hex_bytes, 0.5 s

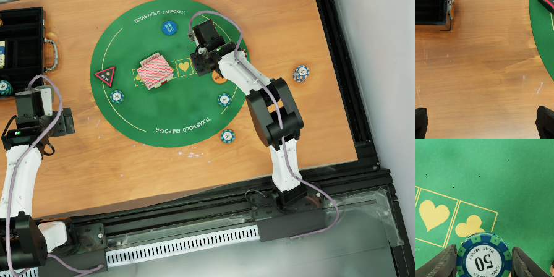R -4 1364 595, -19 91 37, 88 0 47, 39. L -415 1289 389, -6 88 47, 99 0 12, 81. Camera 1417, 0 97 25, 100 0 0

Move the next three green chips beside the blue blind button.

C0991BA717D280687BB3D800800800800800800168
